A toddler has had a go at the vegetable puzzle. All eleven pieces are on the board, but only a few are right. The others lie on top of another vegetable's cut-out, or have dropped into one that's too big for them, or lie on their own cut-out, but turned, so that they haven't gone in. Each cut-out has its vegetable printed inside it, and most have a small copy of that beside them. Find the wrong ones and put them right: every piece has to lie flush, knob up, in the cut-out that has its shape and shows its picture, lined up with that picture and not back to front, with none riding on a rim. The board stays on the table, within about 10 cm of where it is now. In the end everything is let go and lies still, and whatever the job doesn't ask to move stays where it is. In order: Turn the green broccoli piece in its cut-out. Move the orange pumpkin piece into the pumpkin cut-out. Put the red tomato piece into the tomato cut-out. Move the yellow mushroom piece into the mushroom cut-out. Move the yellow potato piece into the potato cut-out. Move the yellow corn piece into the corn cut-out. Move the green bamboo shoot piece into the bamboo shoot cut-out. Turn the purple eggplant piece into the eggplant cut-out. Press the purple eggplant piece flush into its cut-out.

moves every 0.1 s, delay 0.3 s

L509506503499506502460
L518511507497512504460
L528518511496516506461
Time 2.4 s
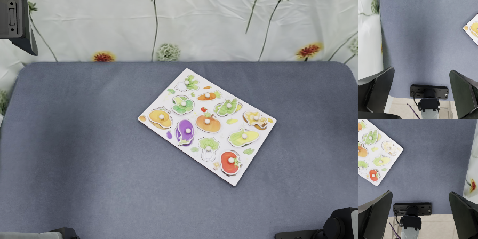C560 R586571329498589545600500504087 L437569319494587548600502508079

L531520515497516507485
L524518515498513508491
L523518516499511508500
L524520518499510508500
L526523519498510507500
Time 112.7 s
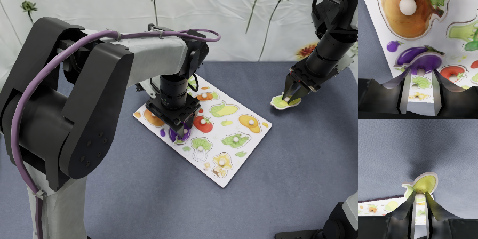C560 R575635346500600500556500417013 L506643326499600501564500577016

L501499500500500499488
L502499500500500499488
L502493500
L501486501500501499490
L499481501501505499490
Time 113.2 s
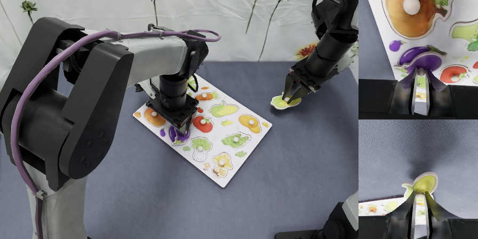C560 R575635346500600500556500417013 L506643325499600499564501577013

L498477503502508498490
L499482503502531498490
L500489503501552499490
L500496503501568500490
L500503501499577501490
L498511498497581503490
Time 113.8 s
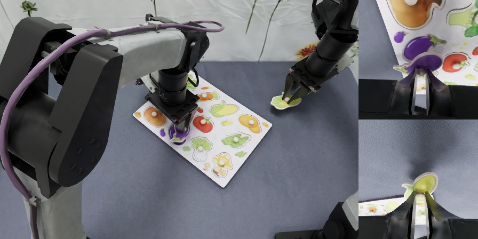C560 R575635346500600500556500417013 L505636325500600502578499562013

L499515496496583504490
L499515497496584504490
L499513499497584504490
L500512502497585503490
L500513503497585503490
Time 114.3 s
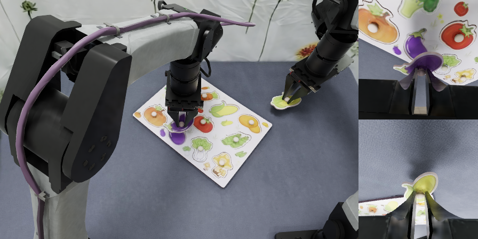C560 R575635346500600500556500417013 L505633325501600503597500476013

L500513504497584503490
L501513504497584503490
L500513501497584503490
L500511501498585503490
L500510503500565500490
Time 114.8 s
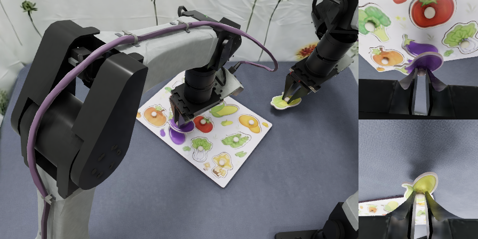C560 R575635346500600500556500417013 L505634325501600502533502406013

L502508508502545497490
L504510511504528496490
L506510511504517496490
L507511510504511497490
L507511510504507496490
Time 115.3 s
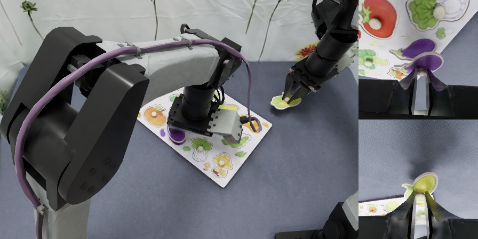C560 R575635346500600500556500417013 L501638323497600497461496408013

L507512509503505497490
L506512508503504497490
L507510508503504497490
L506509507502503498490
L505508506502503498490
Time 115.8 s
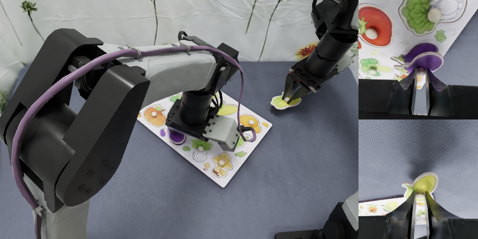C560 R575635346500600500556500417013 L502639324498600499456498410013

L505508506502503498490
L505508506502502498490
L504507505
L503505503
L501505501
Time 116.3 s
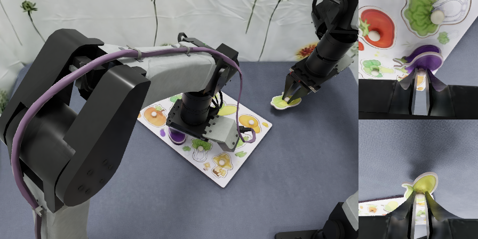C560 R575635346500600500556500417013 L502640324499600500455500411013

L500505499
L499504498
L499504498
L499504498
L499504498
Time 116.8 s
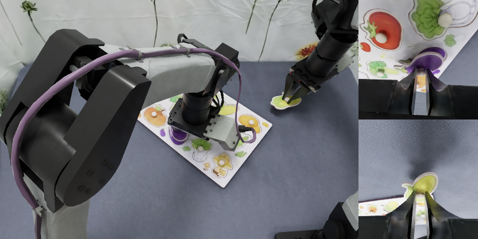C560 R575635346500600500556500417013 L503641326501600502454502411013

L499503498
L500503499
L500501499
hold
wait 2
L499502499499500500508
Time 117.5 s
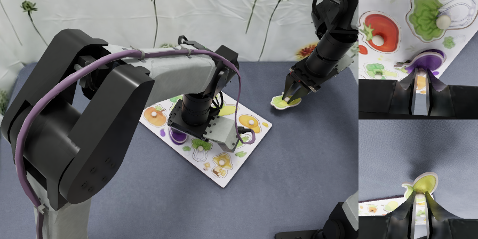C560 R575635346500600500556500417013 L503642325500600501454501411013

L498504498499500501500
L498507497498500502500
L498508497498500502500
L497507498
L498503499
L498503499
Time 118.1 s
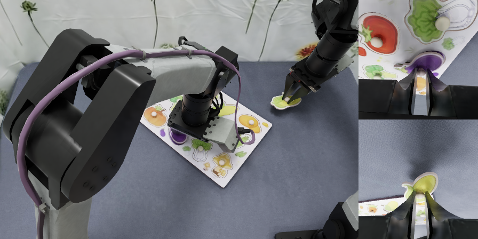C560 R575635346500600500556500417013 L503643325499600499454499411013

L499503498
L498503498
L498503498
L498503499
L498503499
L498502499
L499502499
L499502499
L499502499
L498501499
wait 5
L497499499
L496497500499501501500
L496497500
L496497500
L496497500
L496497500
L496497500
L496497500
L496500500
L497503500
L498502500
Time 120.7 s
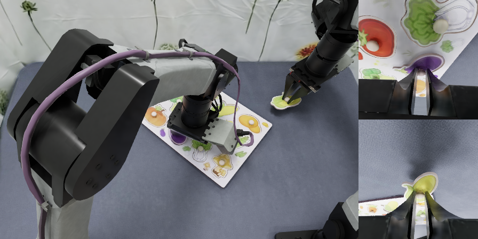C560 R575635346500600500556500417013 L503644325499600499453499412013

L499502499
L499502499
L499502499
L499502499
L499502499
L499502499
L499502499
L499502500
L499502500
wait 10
L499500500500500500520
L499500500500500500520
L501500501501500499514
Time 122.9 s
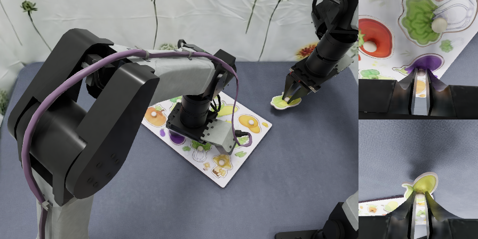C560 R575635346500600500556500417013 L502644325498600498452498412013

L504500506503500498500
L504500506503500498500
L504500506503500498500
R493496500 L504492506503500498500
R486492499 L504484506503500498500
R472492498501501501490 L504478506503499498500
R460492498 L503472505503497498500
R459492498 L503469504503497498500
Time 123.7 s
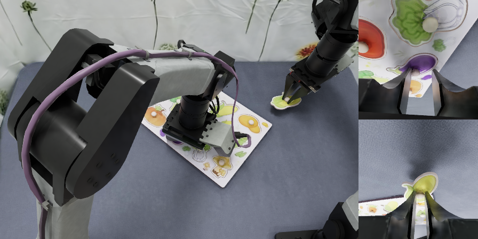C560 R575635346500600500556500417013 L501644323497600496453495412032

R458492497502503501490 L498465497504496497500
R458492498502505501490 L494462490505495497500
R455492498502505501490 L489458483505494497500
R466493499502504501490 L491461485505495497500
R466492500503505502490 L488464480504494497500
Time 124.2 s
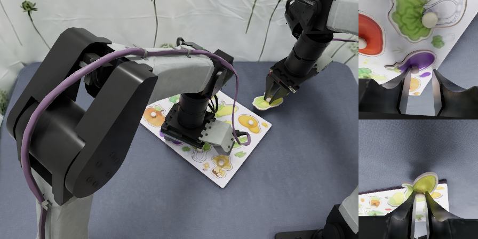C560 R560635345500600500557500418013 L499643322496600494456493410033

R463492502503505502490 L484468476504493497500
R463493503503505502490 L484469475505493497500
R462495504503504502490 L483467475506493496500
R467500504502504502490 L484468475507493496500
R474504504502504502490 L484471476506494496500
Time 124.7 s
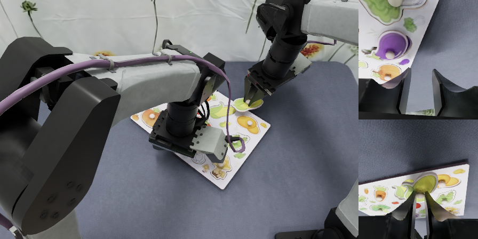C560 R546635343500600501556501417013 L491637311495600493464491407033

R480508504501504502490 L486472479506494496500
R485510505502503502490 L489474483506494496500
R489511505502503502490 L491476485506495496500
R491511504502502502490 L492478487505495496500
R492512501 L495479491505496496500
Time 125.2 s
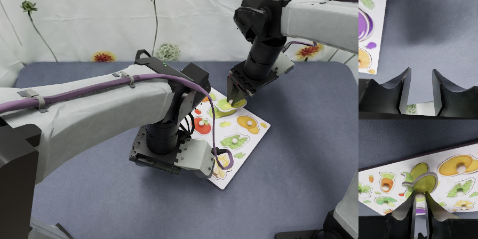C560 R537635344499600503554503416013 L483632300496600494472493404033

R493513500 L496480493505496497500
R493513499 L498481494505497496500
R494514499 L498482494505497496500
R494514498 L498481494506497496500
R494514498 L498481495506496496500
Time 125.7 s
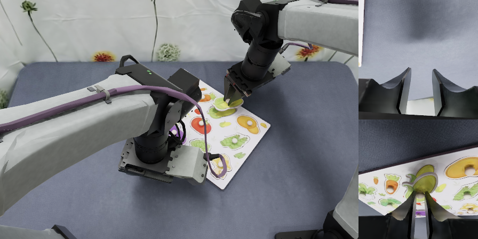C560 R536637345498600505553505415013 L480631296495600494477493403033

R495512499 L499482496506497496500
R495510499 L501483499505498496500
R495509499 L502484500505499496500
R495508498 L503484502505500496500
R495508497 L503485502505500496500
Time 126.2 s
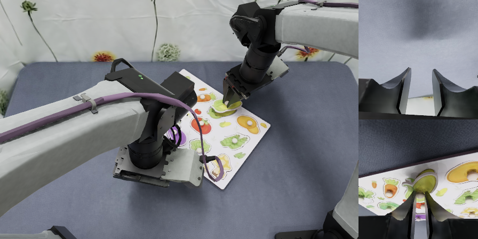C560 R536639345498600505553505415013 L478630293496600494481493402033

R496507497 L504485502505500496500
R497504499 L504485502505500496500
R498501501 L504486503505500496500
L504489503504501497500
L504493503503501498500
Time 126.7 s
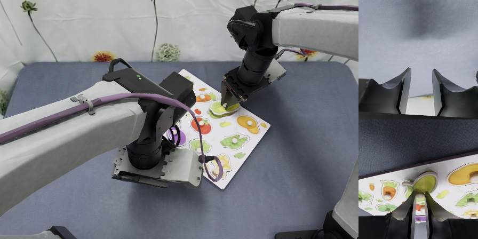C560 R535641344497600504553505415013 L478628293497600495482495402033

L505495504
L504496504
L503497504
L501499502
hold
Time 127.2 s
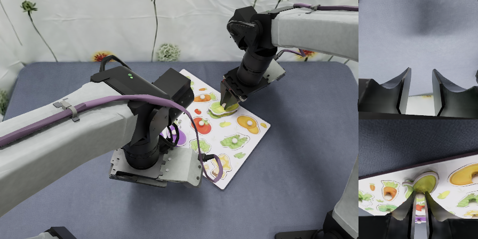C560 R535641344497600504552505415013 L478626293499600498482498402033

hold
R498500498500498500490
R496502496500496500490
R496503496500495500490
R497503497500496500490
R500503498500497500490
R501502498
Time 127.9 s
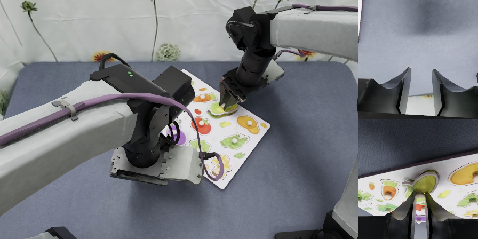C560 R534641344497600504554505416013 L478626293499600498482498402033

R502502498
R502502498
R502501498
hold
hold
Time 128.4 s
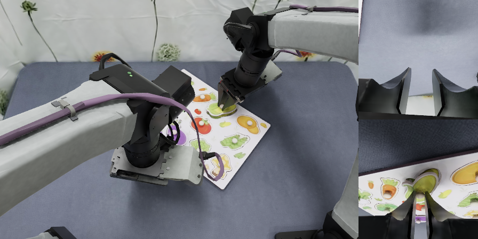C560 R534642343497600504555505417013 L478626293499600498482498402033

hold
hold
R501502499499500499508
R501505498
R501506498498501499500
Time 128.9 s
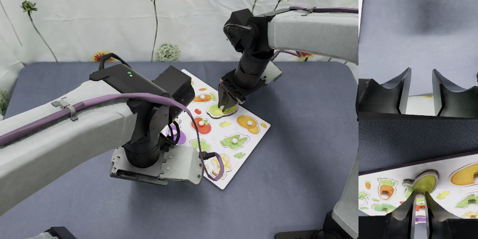C560 R534642343497600504556505417013 L478626293499600498482498402033

R501506498
R501505499
R501502499
hold
hold
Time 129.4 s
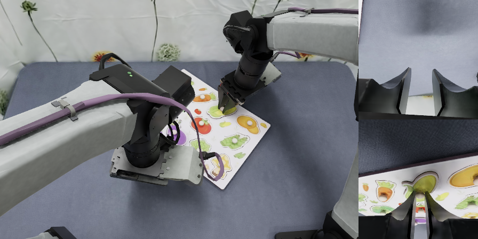C560 R534643342498600503556504417013 L478626293499600498482498402033

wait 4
R502500501
R504499503
R503498502
R502498502
R502497502
R502497502
R502497502
R502497502
R502499502
R501500502
R501500501
hold
hold
hold
R501500501500500500520
R501500501500500500520
R500500501500500500514
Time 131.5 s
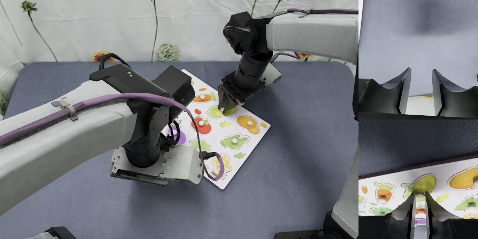C560 R534644342498600502556503417013 L478626294499600498482498402033

hold
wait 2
R499491501
R499483501
R501476501
R504473499
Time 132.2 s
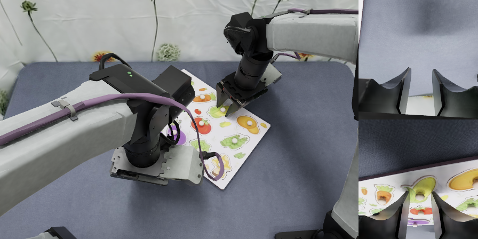C560 R534644343498600502556503417032 L478626294499600498482498402033

R518471498
R530468499
R540466501
R540464502504499501500
R528468501505498501500
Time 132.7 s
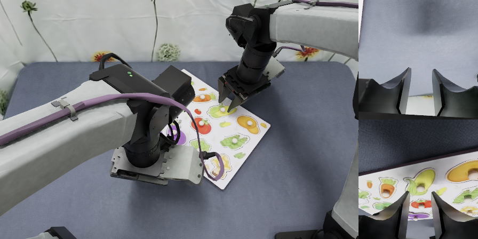C560 R540639343499600498555499416032 L478626294499600498482498402033

R522472500504497501500
R519476500503497501500
R519476501504497501500
R518477501504498501500
R513478500505498501500
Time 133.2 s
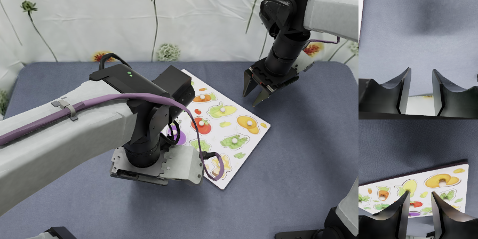C560 R552634345499600498555499416032 L478626294499600498482498402033

R509478500505498501500
R508477501505499501500
R508478501505499501500
R509478502505499501500
R508479501505499501500
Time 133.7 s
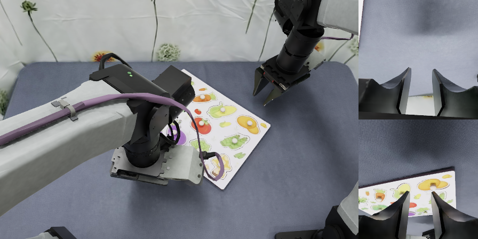C560 R558632345499600497556498417032 L478626294499600498482498402033

R507479501505499501500
R504480501505500501500
R501480501506500501500
R500481501506500501500
R500481501506500501500
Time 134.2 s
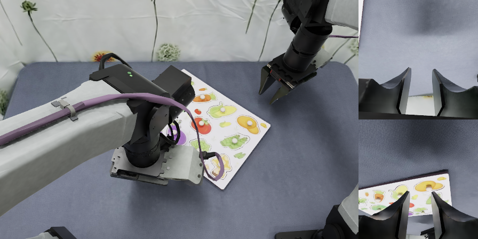C560 R561631345499600497556498417032 L478626294499600498482498402033

R499482501505500501500
R499483501505500501500
R499485500504500501500
R499490500503500501500
R500496500
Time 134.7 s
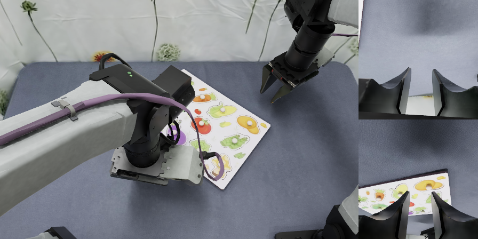C560 R561629345499600499556500417032 L478626294499600498482498402033

hold
R500502499
R500502500
R500502500
R500502500
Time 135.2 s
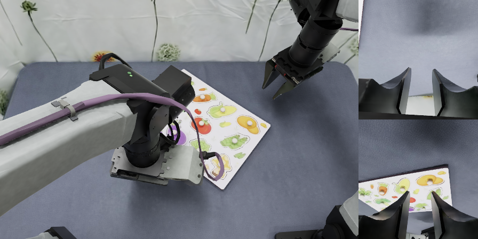C560 R560626345498600502556503417032 L479626294499600498482498402033

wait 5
L507502508500496500500
L514505517500493500500
L522508528500490500500
L529509537501489499500
L527508534502490498500
L527508534502490498500
L527509534501490499500
L526509532501491499500
L526511533501490499500
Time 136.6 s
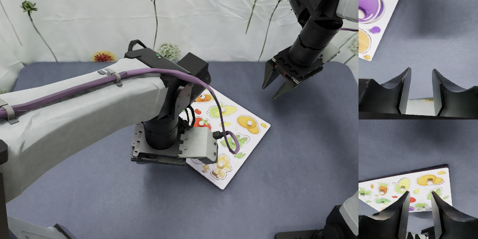C560 R560626345498600502556503417032 L487629304499600499491498400033

L525511533500489499500
L524511531500490500500
L520515527499489500500
L515517521499489500500
L513517518499490500500
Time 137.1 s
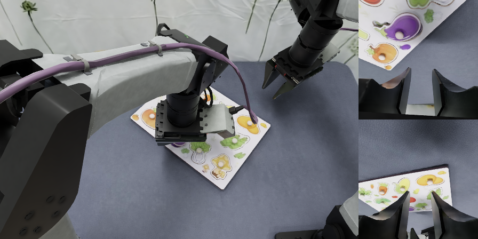C560 R560626345498600502556503417032 L497631317500600500501500400033

L509518514499491500500
L506518510499492500500
L504518508499493500500
L503516508500494499500
L502516507500495499500
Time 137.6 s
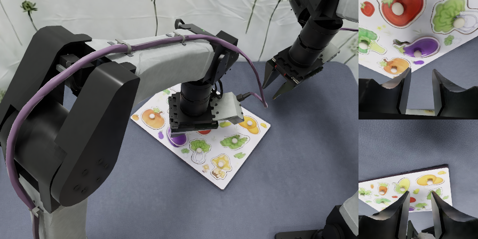C560 R560626345498600502556503417032 L502636322500600500510500400033

L501517505499496500500
L499520503498497501500
L498521501497497501500
L497520499497497501500
L496517498497497502500
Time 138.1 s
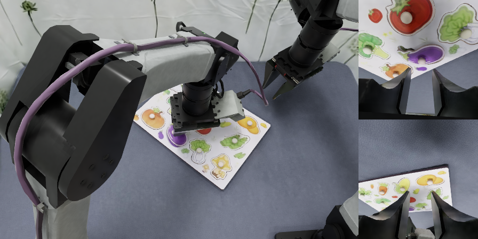C560 R560626345498600502556503417032 L503638324502600502512502401033

L496515498497497502500
L496514498497497502500
L496514498497498502500
L495514498496498502500
L495513498497498502500
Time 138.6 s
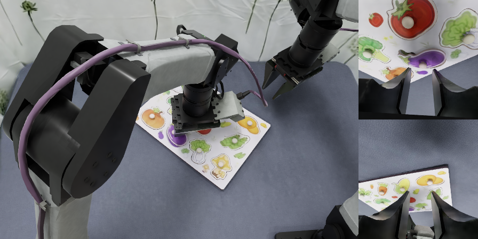C560 R560626345498600502556503417032 L503639324502600503513502401033

L496508498498498501500
L499503499
hold
hold
hold
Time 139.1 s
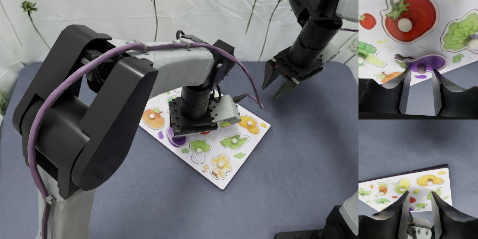C560 R560626345498600502556503417032 L502643324500600500515500401033

hold
L501499500500500500467
L501499500500500500467
L501499500500500500483
L501499500499501500488
L501499500500501500488
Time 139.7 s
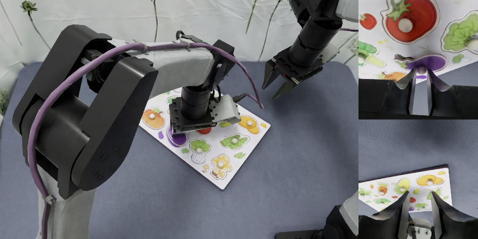C560 R560626345498600502556503417032 L502643324500600500515500401013

L501499500500501500488
L501496500
L501493500
L501489500
L501486500500502500490
L500484499500505500490
L499482498500509500490
L498484497500515501490
L499485498501520501490
L500488499502520500490
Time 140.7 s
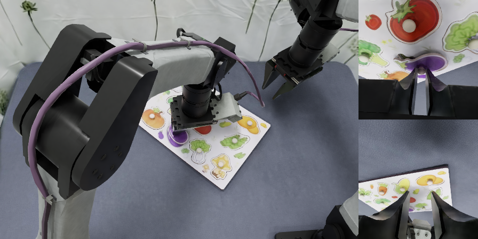C560 R560626345498600502556503417032 L502642325501600500513500401013

L498491498502518500490
L498492497502514500490
L499494497502510500490
L501494499503507499490
L502494499503506499490
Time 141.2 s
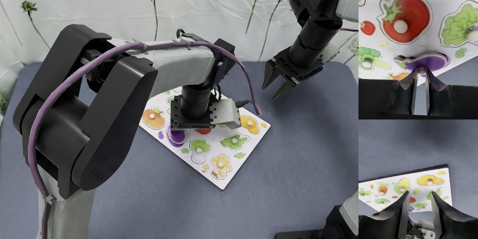C560 R560626345498600502556503417032 L501643324499600499496498400013

L502494499503505499490
L502494499503505499490
L502494499503504499490
L502494499503504499490
L502494499503504499490
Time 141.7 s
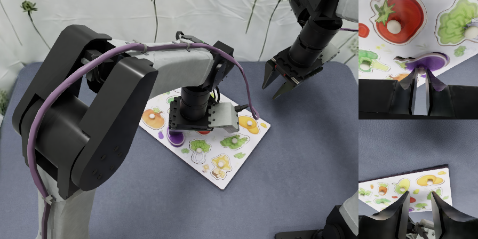C560 R560626345498600502556503417032 L501643325499600499493499400013

L502494499503504499490
L502494500502503499490
L501494501
L501495503
L500496502
L500498502
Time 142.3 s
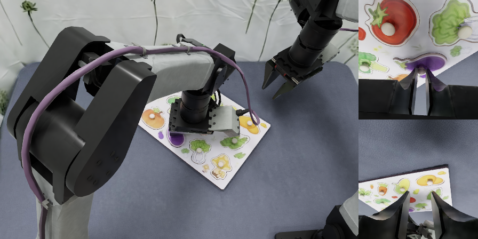C560 R560626345498600502556503417032 L502642324500600500489500401013

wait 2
L499502500500499501508
L499505500499499501500
L498508499498499502500
L498508499
L498508499
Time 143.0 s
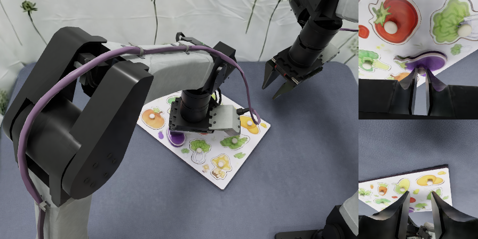C560 R560626345498600502556503417032 L502642324500600501489501401013

L498508499
L498507499
L498507499
L498507499
L499507499
L499504499
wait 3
L500499501500499500520
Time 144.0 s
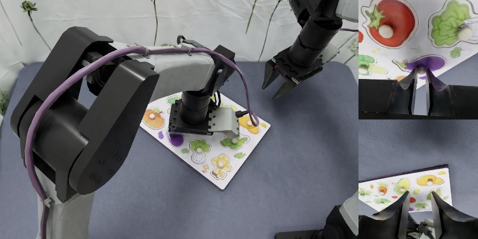C560 R560626345498600502556503417032 L501644323499600499489499401013

L500499501500500500520
L501499501500500500514
hold
hold
hold
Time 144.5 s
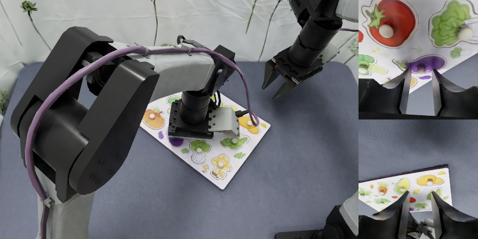C560 R560626345498600502556503417032 L501644323499600499490499401032

L499493499
L499485499
L497478497
L493474493499502501500
L480473483
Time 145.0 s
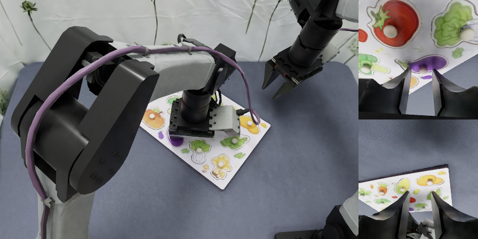C560 R560626345498600502556503417032 L502642325500600500490500401033

L470470476499503500500
L471471477500503500500
L464476474499503500500
L461483472499504501500
L459488469498504501500
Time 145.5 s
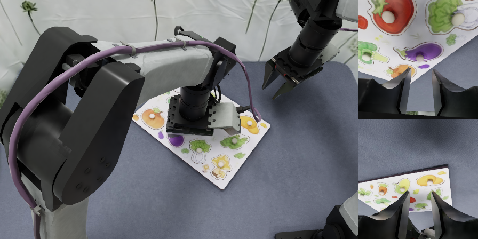C560 R560626345498600502556503417033 L498635321500600500489500401033

L460485470499504501500
L460484472500504500500
L461487471499504500500
L463488472499505501500
L469491474498505501500
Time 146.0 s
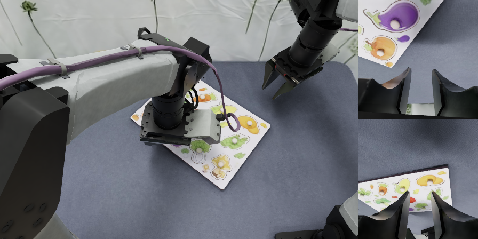C560 R560626345498600502556503417033 L484630312500600501488501401033

L473493476498505501500
L476494478498504501500
L479495480498504501500
L482496482498504501500
L483497483498503501500
